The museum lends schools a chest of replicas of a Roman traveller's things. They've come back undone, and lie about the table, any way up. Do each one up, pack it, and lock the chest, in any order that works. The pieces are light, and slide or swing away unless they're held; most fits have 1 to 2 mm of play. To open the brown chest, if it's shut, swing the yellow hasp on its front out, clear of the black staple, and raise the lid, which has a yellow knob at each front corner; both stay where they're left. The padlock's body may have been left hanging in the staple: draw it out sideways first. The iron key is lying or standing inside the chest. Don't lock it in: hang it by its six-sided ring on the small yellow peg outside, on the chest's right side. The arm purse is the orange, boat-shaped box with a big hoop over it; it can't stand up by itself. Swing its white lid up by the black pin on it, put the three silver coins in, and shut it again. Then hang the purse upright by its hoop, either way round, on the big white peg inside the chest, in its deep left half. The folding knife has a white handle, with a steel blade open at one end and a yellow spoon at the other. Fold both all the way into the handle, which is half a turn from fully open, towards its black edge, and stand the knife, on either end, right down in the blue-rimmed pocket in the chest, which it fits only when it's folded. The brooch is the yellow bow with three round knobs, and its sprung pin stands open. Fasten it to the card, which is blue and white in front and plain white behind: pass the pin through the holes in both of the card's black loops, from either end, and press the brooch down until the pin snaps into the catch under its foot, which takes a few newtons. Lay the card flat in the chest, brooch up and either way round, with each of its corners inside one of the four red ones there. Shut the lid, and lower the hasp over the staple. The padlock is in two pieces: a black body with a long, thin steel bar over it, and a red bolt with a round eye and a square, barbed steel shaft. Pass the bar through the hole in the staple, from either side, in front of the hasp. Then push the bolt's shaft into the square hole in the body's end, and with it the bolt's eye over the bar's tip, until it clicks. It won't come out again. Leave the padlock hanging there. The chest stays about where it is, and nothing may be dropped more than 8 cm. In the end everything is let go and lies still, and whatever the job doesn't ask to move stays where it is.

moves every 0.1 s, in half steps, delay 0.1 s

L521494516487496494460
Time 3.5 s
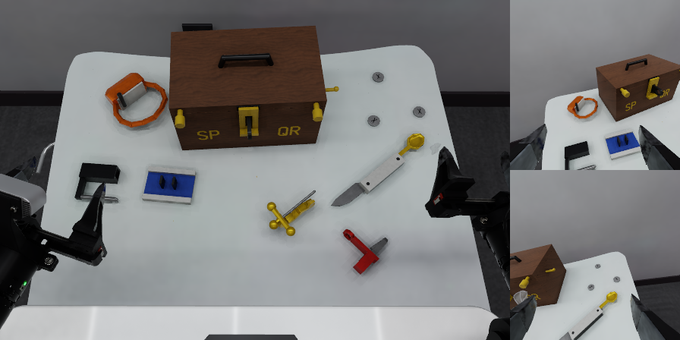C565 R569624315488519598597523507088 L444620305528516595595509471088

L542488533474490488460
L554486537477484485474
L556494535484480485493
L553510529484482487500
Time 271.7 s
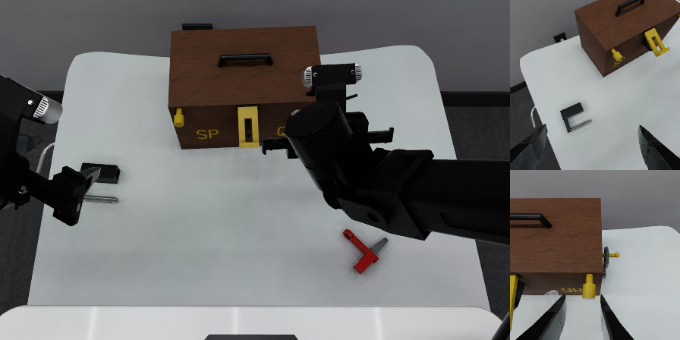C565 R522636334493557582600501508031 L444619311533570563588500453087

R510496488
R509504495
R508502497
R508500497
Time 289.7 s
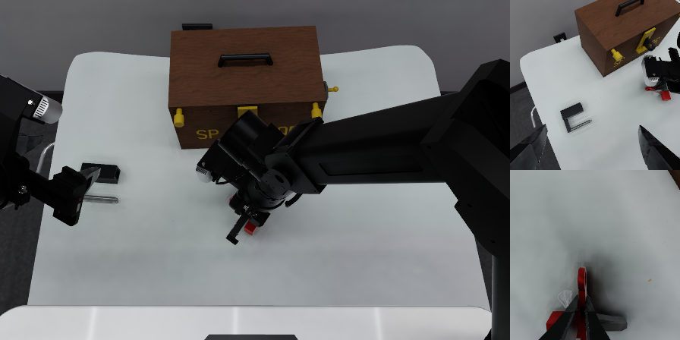C565 R496672311471595506551510585005 L444619311533570563588500453087

hold
hold
hold
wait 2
R501502502502500499519 L501508502488490496460
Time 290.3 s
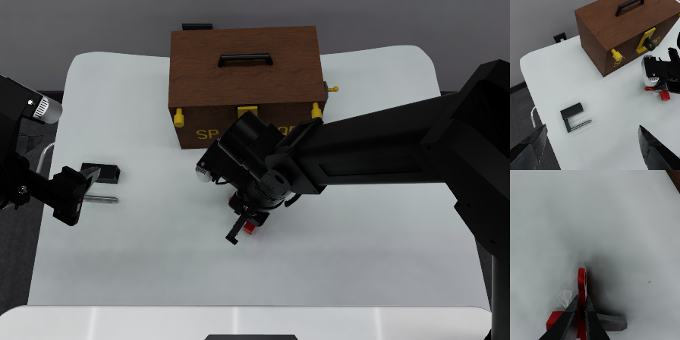C565 R496672311471595507551510585005 L444619311533570563588500453087

R500502500500500500519 L500518504476478494460
R510472498500500500514 L497526503471472491460
R520442497 L496528501469470490469
R516448498 L497518499478478493482
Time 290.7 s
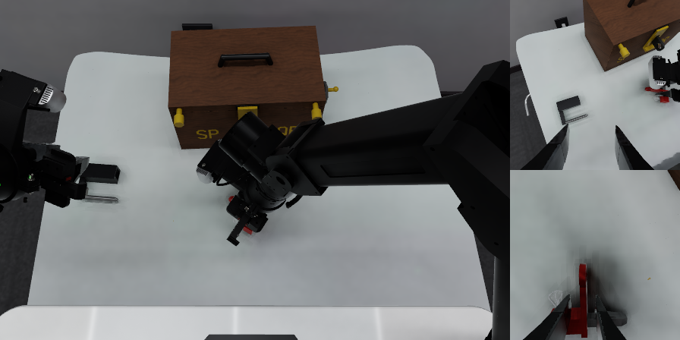C565 R498668310471595507551509586023 L444623312528578556594490466031

R523450498503504503500 L499516498482480496494
R537444495506510504500 L497516499482480496500
R540434498509514507500 L497520499480478497500
R544440499512516508500 L497518499480478499500
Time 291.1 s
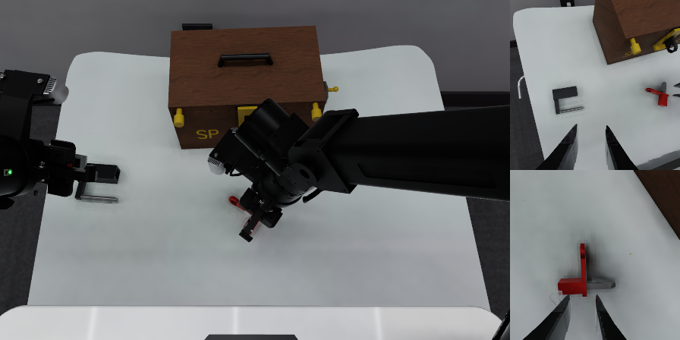C565 R503658310468594513554507584023 L443626313524583550597485479025

R556448496509516507500 L497518499480478499500
R559446499511516507500 L497518497480476499500
R539462501508512505500 L497514497487482499500
R540466498507512506500 L497514497487482500500
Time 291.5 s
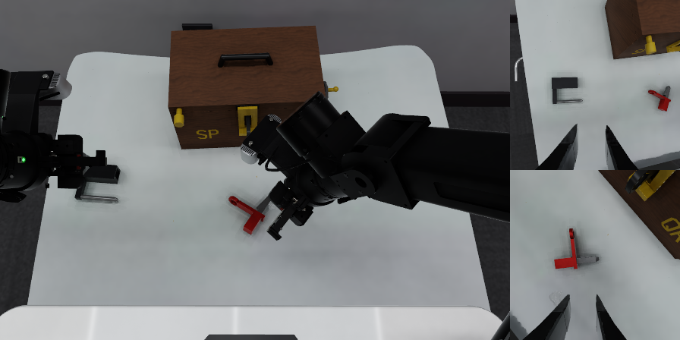C565 R513649309466592522561504579023 L443629313519588543598482493025

R552460498507514506500 L497516497485480501500
R561448499509516507500 L497520497482478502500
R542466497507510506500 L496514495486484503500
R544470497506510504500 L496514495486482503500
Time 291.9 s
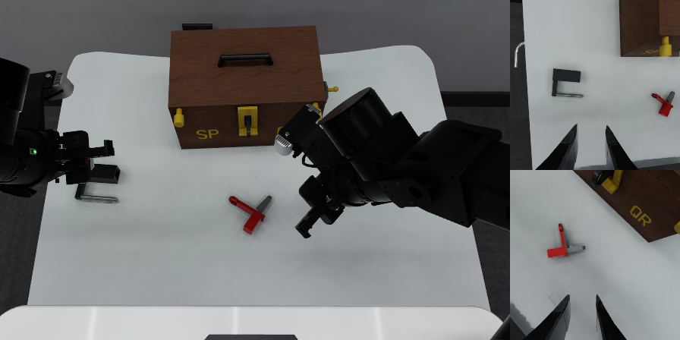C565 R522642308464589529567502574023 L443631314514592538598483505025

R554462497508512505500 L496516495486480503500
R563452496509514507500 L496520495484476504500
R544470497506508504500 L496514495489482504500
R543472495506508504500 L494514496487482505500
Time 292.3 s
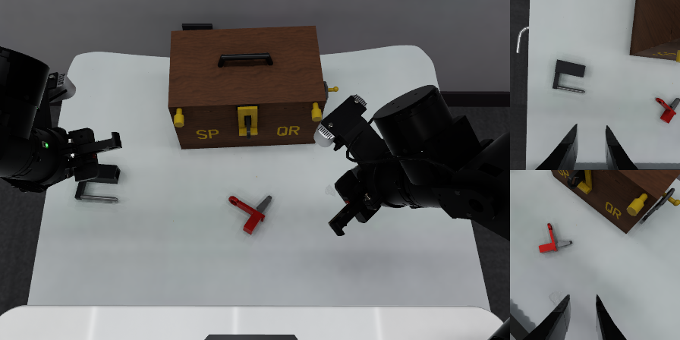C565 R532635308464586537573500569023 L443634314509594532597485518025

R553464493507510506500 L494516496486478507500
R562454494509512507500 L493518494484476508500
R542470493504506505500 L495514493489482506500
R541472491505506507500 L493514494489482506500
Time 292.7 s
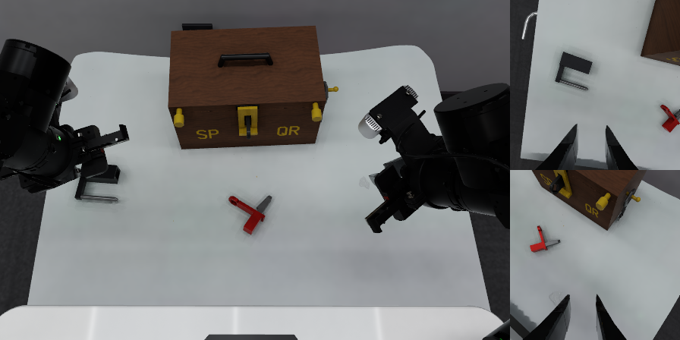C565 R542629308464582545578499563023 L443637314503597526595489530025

R551464494509510507500 L493516494488478509500
R561456497512514508500 L493518492487474511500
R539472496507508506500 L493512492490482508500
R537478508512512510500 L493516492487476511500
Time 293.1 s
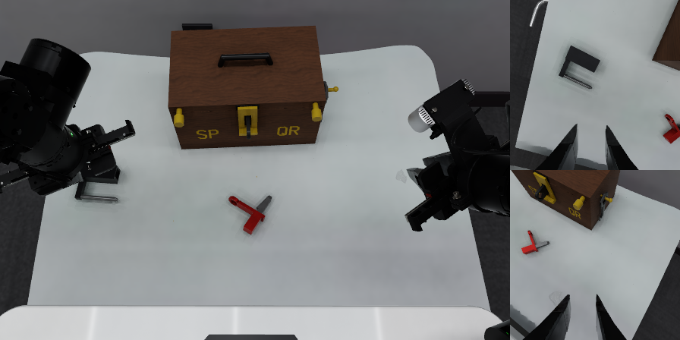C565 R552623308466578552583499556023 L443639314497598520591494542025

R546480521519520516500 L492522495485468516500
R531484521515516512500 L491528493484462521500
R506488511508504505500 L490526491487460522500
R495490504 L490526491488460526500
